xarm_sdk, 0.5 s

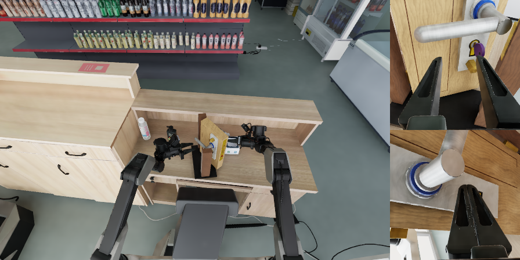R 557 -171 206, 30 92 -26, 45 -38 -81, 0. L 504 31 218, 34 -94 -2, -94 -34 10, 32. Camera -59 5 1013, 65 1 -76, 1 -100 0
right.set_servo_cartesian([557.0, -170.9, 206.0, -107.8, -31.9, -8.5])
right.set_gripper_position(0)
left.set_servo_cartesian([504.0, 31.0, 218.0, 103.4, -84.3, 6.3])
left.set_gripper_position(262)

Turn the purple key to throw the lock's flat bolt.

right.set_servo_cartesian([557.0, -171.1, 205.8, -107.8, -31.9, -8.5])
left.set_servo_cartesian([505.7, 33.7, 215.2, 92.9, -64.0, 15.3])
left.set_gripper_position(258)
